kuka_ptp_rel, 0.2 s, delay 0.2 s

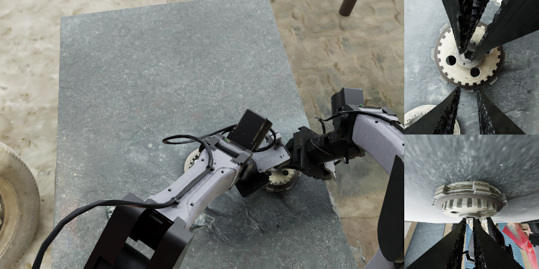R joints -14 107 65 -48 -40 90, 339 -195 44, 17 62 -77, -96 26 0, 15. L joints -43 121 86 -34 12 27, 323 -132 27, 11 -39 -92, -96 -29 1, 30. Camera 58 34 808, 44 -8 -89, -17 -98 0

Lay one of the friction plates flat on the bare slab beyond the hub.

R: PTP_REL {A1 -0.14, A2 0.06, A3 0.08, A4 -0.14, A5 0.00, A6 -0.18}
R: GRIP(14.6)
L: PTP_REL {A1 -0.07, A2 0.14, A3 0.18, A4 -0.06, A5 -0.14, A6 -0.13}
L: GRIP(9.3)
